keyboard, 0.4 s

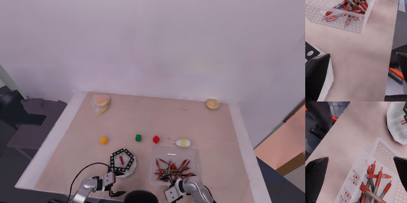R 66 872 234, -69 72 11, -38 -49 79, 84. L -140 884 262, 88 44 20, 23 -2 -97, 84. Camera 991, 1 73 69, 100 -1 0

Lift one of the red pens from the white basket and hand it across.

R> d12 r10 w29 i10 q9 l9 L> a10 r23 w24 k1 q6 j1
